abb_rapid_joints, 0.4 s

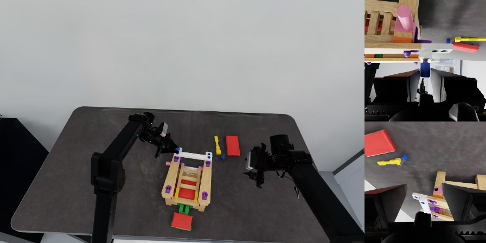R joints 3 83 72 -55 -23 -69, 332 -222 172, 33 41 -85, -94 27 -23, 55. L joints -11 130 117 -76 61 83, 412 73 155, -17 -86 -48, 99 -13 -10, 16. Camera -55 41 886, 66 1 -75, 4 -100 2
T_ROB_R: MoveAbsJ [3.2,82.6,71.8,-54.8,-22.7,-68.7], vmax, fine, tool0;
T_ROB_R: g_MoveTo 55.0;
T_ROB_L: MoveAbsJ [-10.5,130.1,117.1,-75.8,61.1,83.1], vmax, fine, tool0;
T_ROB_L: g_MoveTo 15.6;

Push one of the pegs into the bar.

T_ROB_R: g_MoveTo 55.6;
T_ROB_L: MoveAbsJ [-10.8,129.9,113.7,-72.4,60.2,83.4], vmax, fine, tool0;
T_ROB_L: g_MoveTo 0.0;
